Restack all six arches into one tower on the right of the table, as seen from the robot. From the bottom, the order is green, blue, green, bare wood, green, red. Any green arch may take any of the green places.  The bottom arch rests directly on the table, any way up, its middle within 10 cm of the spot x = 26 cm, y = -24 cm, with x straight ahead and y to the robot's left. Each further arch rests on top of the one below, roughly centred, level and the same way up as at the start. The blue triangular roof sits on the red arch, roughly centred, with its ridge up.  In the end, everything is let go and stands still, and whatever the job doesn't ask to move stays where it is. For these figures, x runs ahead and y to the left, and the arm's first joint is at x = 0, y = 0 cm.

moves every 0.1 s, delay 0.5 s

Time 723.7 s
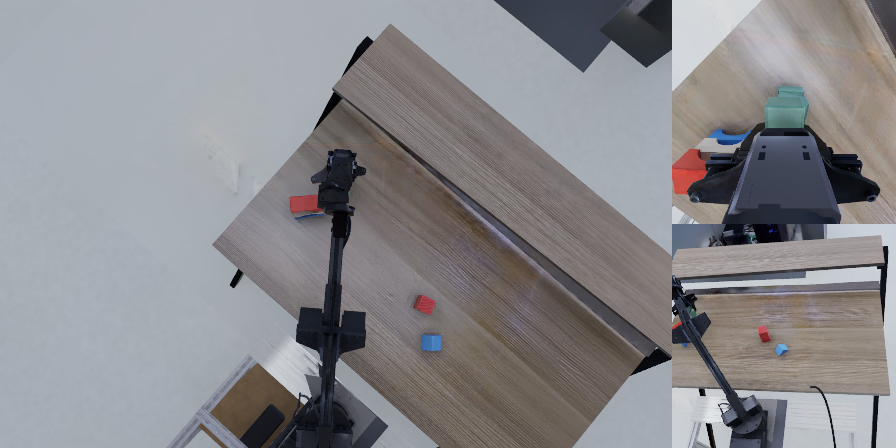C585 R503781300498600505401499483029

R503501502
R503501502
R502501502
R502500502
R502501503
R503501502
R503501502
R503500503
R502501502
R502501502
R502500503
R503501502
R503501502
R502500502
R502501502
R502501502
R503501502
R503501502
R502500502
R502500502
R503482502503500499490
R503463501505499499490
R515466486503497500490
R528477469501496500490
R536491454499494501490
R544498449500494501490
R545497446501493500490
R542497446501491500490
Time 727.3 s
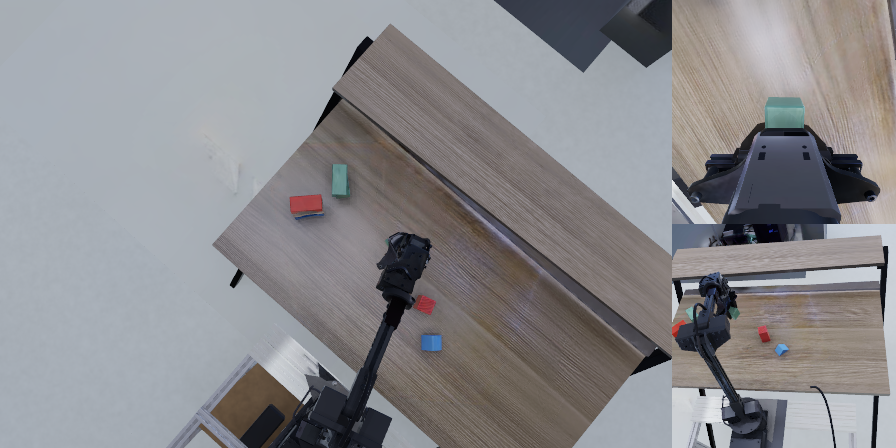C585 R536772258498600507414502450029

R540509445498491503490
R543517446497490505490
R541521448498492504490
R539523451499493502490
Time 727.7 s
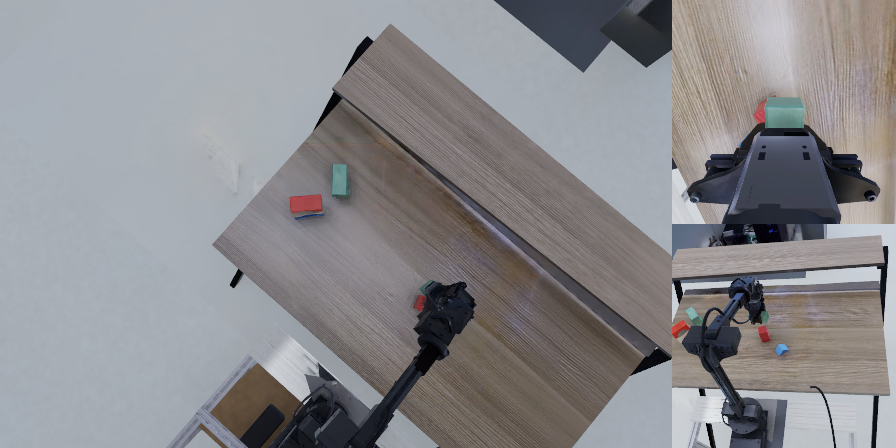C585 R552772237497600507425503434029

R530528459499494501490
R524534467499496501490
R510537479499498503490
R499537487499499504490
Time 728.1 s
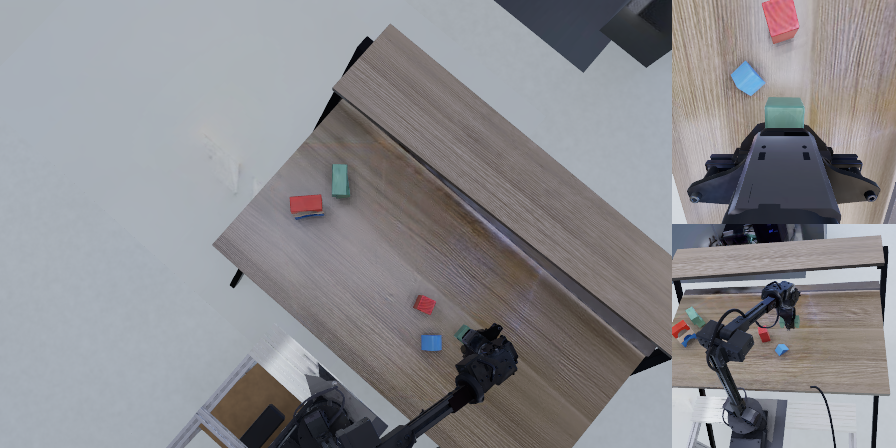C585 R569776218495600506437502423029

R497526492
R497518494500501502490
R500505498500500500490
R499497502
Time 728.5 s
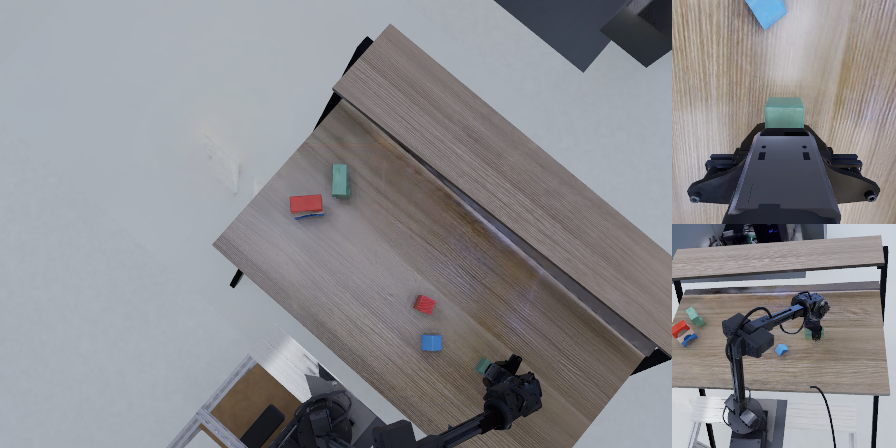C585 R578788205493600505442500419029

R499498503
hold
hold
hold
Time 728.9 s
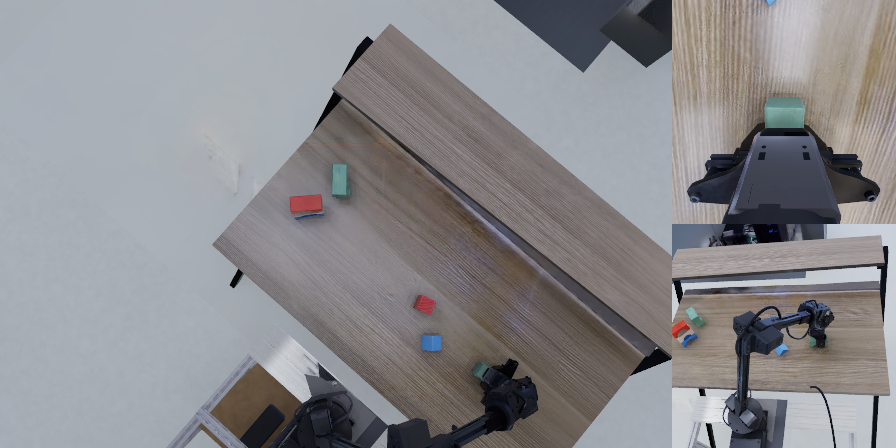C585 R578794204492600504442499419029

R499507497
R499514495
R501510497500500501514
R499507499499500501514
R499504498499500501512
R500502499
R501502499
R500502499
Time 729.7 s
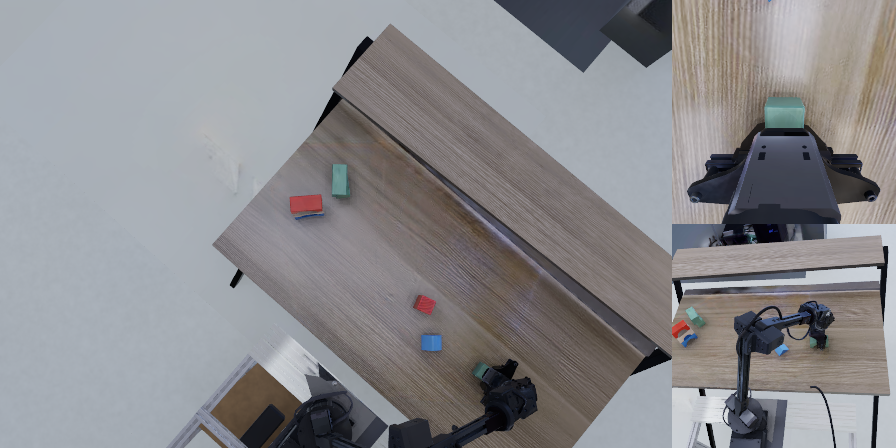C585 R578795204492600504442499418029

R500502499
R505481500501501497515
R510460501501501494515
R500453510500498495509
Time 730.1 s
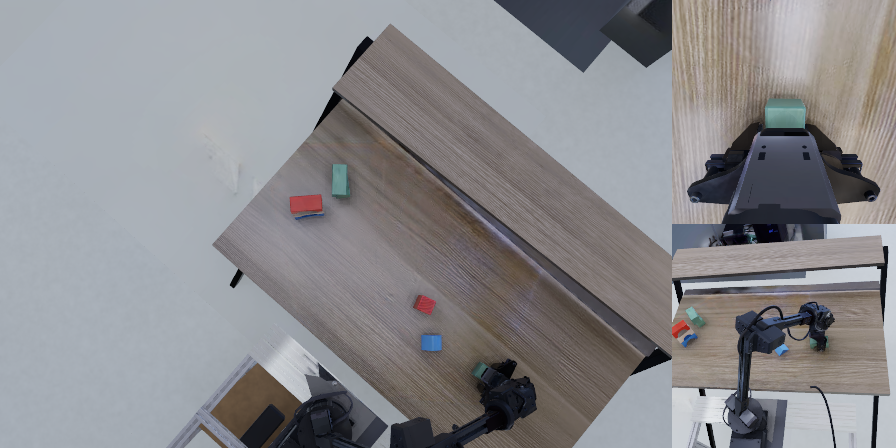C585 R578796203492600504442498418041

R488454518500496498500
R466469530499493502500
R449481542498490504500
R441486548498487503500
R443487549498486502500
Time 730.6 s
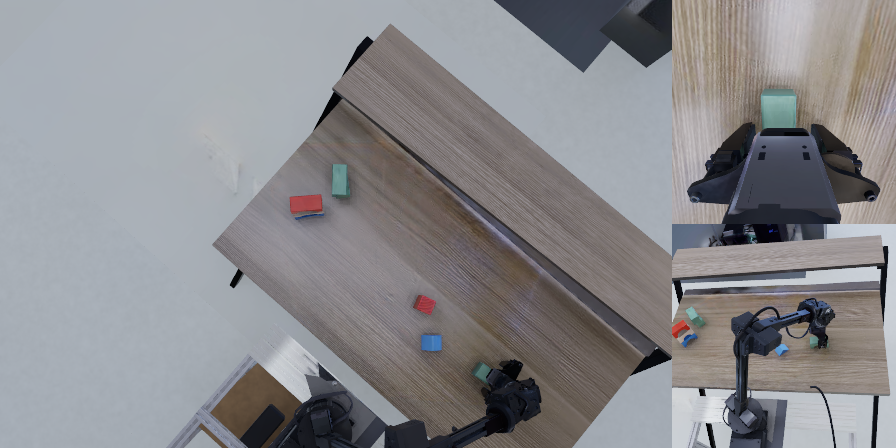C585 R580786204499600505442504419055

R446486548498485501500
R445486549498484500500
R446489550497483501500
R448492551496483501500
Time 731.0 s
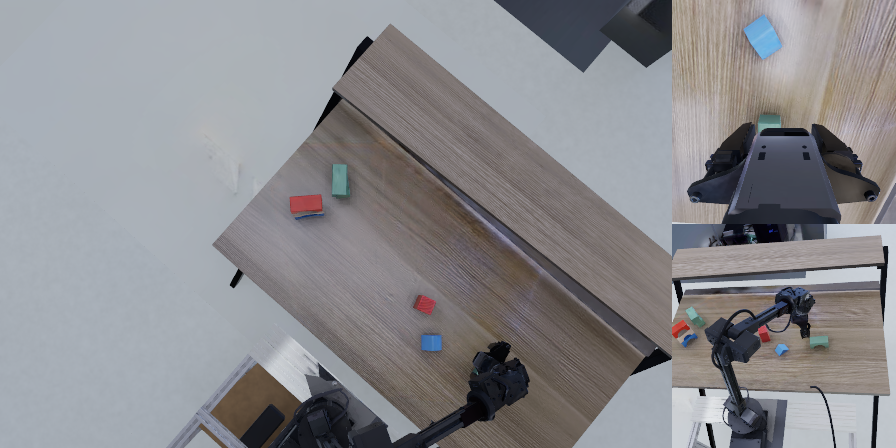C585 R566777218498600505451503413055

R450493551496484501500
R449494549496484501500
R448494547495485500500
R449491547496486499500
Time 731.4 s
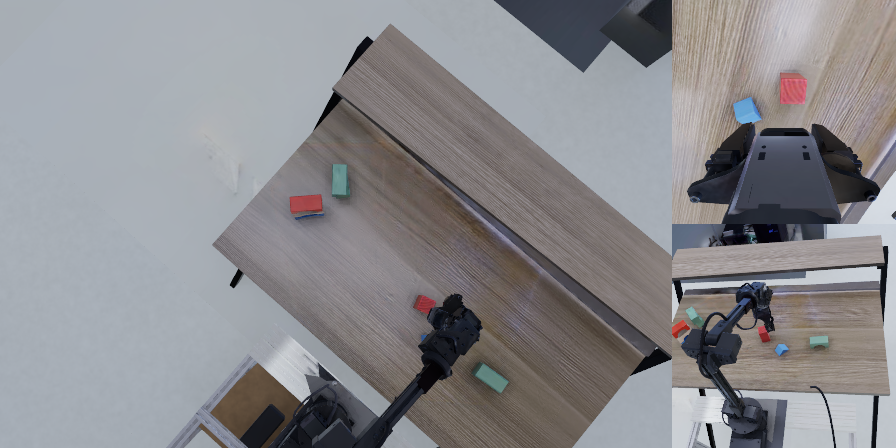C585 R545772238498600504468503405055

R450491546497487499500
R450491545497488499500
R454496538496490499500
R459501531496492499500
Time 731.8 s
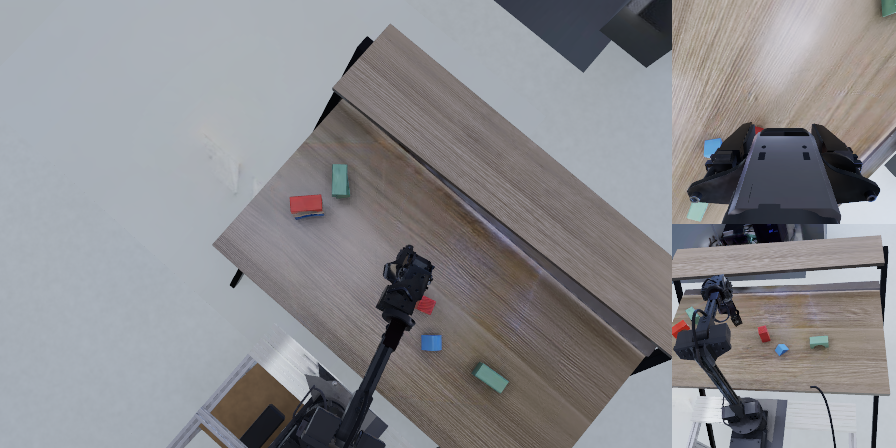C585 R527767259499600503487503401055

R473512516496495500500
R484520505496496500500
R495510498498499500500
R500498497500501500500
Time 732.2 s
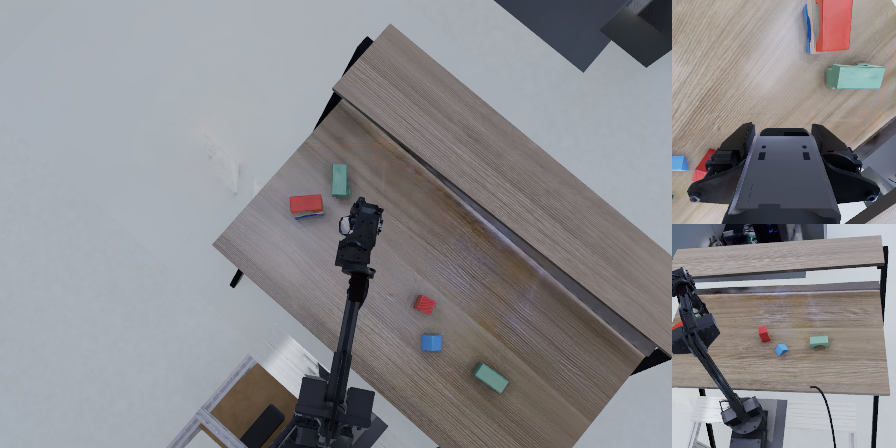C585 R509762278500600504503504400055

R502496498
hold
hold
hold
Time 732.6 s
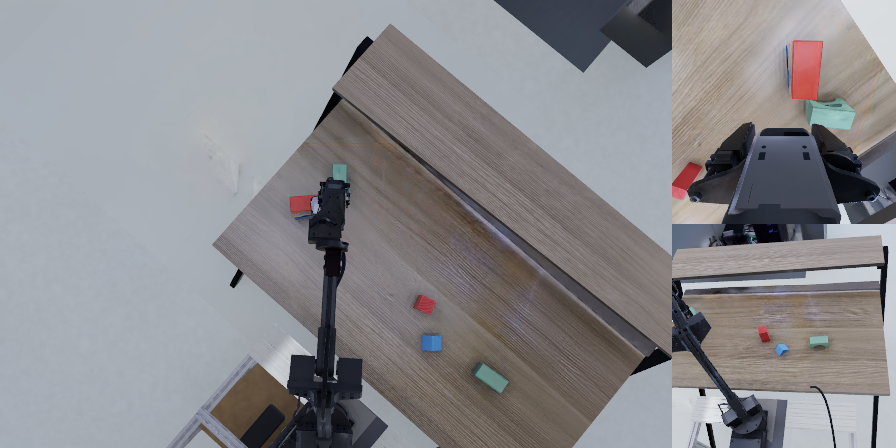C585 R501766282500600500509500400055

hold
hold
hold
R493505507
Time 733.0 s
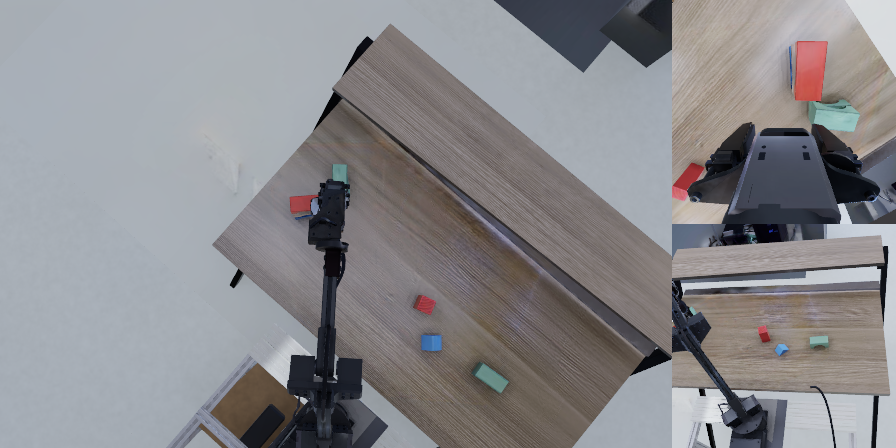C585 R501766282500600500509500400055

R487509514501501500500
R474515518
R461523518
R467532510498498500500
R479539502497497500500
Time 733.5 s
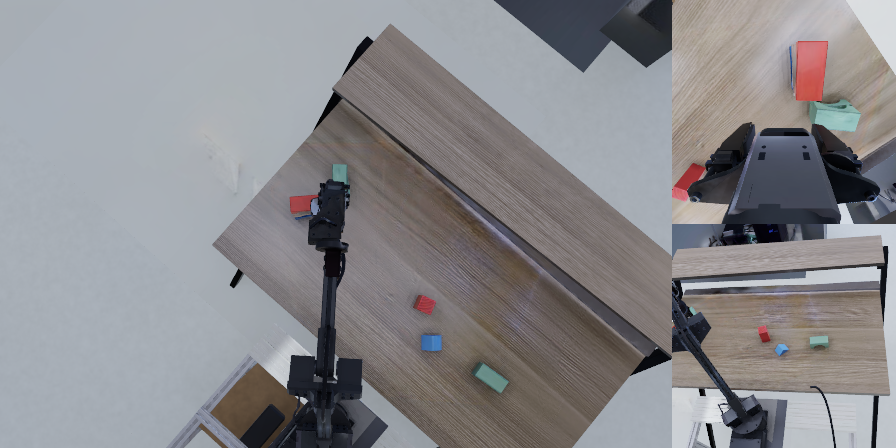C585 R501766282500600500508500400055

R490530499
R494522498499498500500
R498506501501499500460
R501496502502500500460
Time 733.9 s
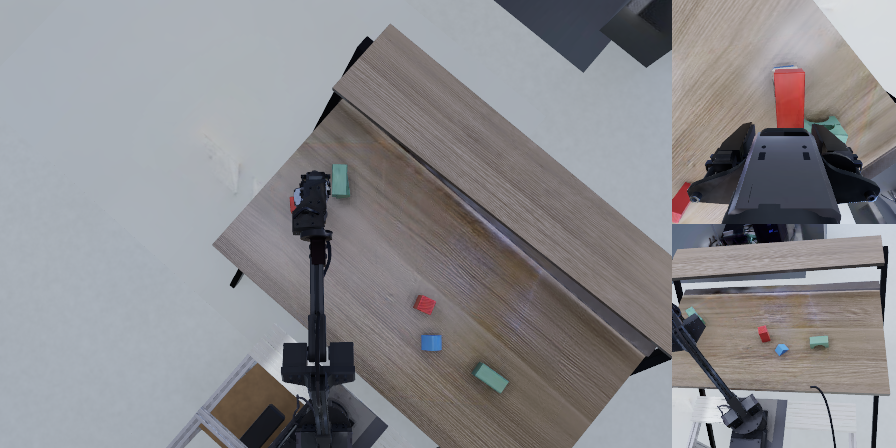C585 R491771287500600500506500400055

R501496501501500501460
R501499501501500500471
R500500501500500500471
R499499501501500500471
